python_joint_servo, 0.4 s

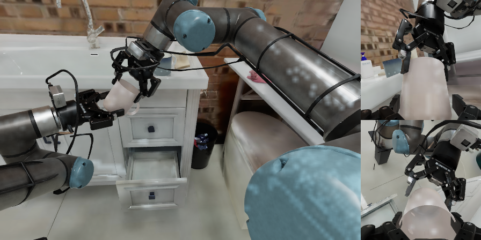R joints 105 -88 76 -87 -59 46, 442 100 618, 0 54 -84, 47 74 48, 83. L joints 72 -96 135 -216 -129 -166, 435 125 587, 54 -84 -3, -83 -52 -21, 88. Camera -102 -5 897, 81 -11 -58, -10 -99 5
right.servo_j([1.841, -1.536, 1.320, -1.522, -1.023, 0.807])
right.gripper.move(0.083)
left.servo_j([1.252, -1.683, 2.355, -3.768, -2.259, -2.896])
left.gripper.move(0.088)

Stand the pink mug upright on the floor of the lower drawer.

right.servo_j([1.794, -1.550, 1.326, -1.479, -1.025, 0.731])
right.gripper.move(0.042)
left.servo_j([1.410, -1.797, 2.420, -3.663, -2.369, -2.874])
